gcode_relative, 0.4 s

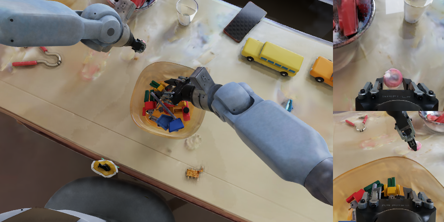R 501 -81 57, 23 67 -71, 90 -43 -11, 49. L 635 33 46, 38 -14 -92, -36 -93 0, 41. Camera 205 -155 869, 26 4 -96, 24 -97 2

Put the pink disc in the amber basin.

T1 G91 G1 X0.3 Y-1.3 Z54.5 A-0.1 B0.2 C0.0 S50.0
T2 G91 G1 X-36.9 Y-48.7 Z46.5 A0.0 B0.0 C-8.1 S28.2
